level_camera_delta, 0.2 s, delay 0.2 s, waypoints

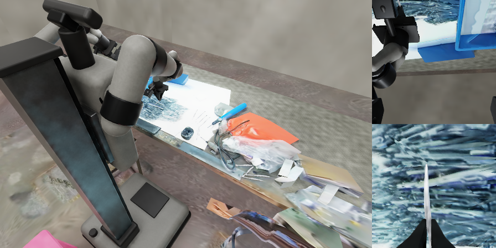R -155 709 964, 0 100 0, -84 0 54, 4. L -317 413 884, 32 82 48, -82 -2 58, 89. Camera 775, 0 69 72, 100 0 0

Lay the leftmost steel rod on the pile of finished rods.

R474505511500501500496 L500500500
